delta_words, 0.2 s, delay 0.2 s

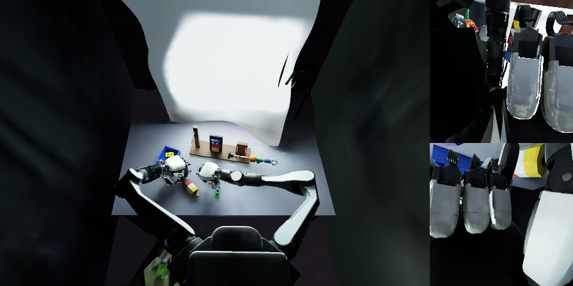R -27 1200 464, -34 82 -47, 81 0 -59, 36, tips 43 107 73, 46 44 80, 22 79 11, 36 77 -2, 48 77 -19. L -173 1223 501, 47 77 -43, 70 -3 71, 24, tips 20 -98 80, 21 -47 81, 16 -73 18, 32 -72 8, 49 -71 -4. Camera 1248, 0 86 51, 100 0 0

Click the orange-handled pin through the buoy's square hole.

R left 14 down 8 away 2 tipnear 1 cw 6 tipleft 1 close 4t500500500i500500500 L right 0 close 14t501500500i500500500
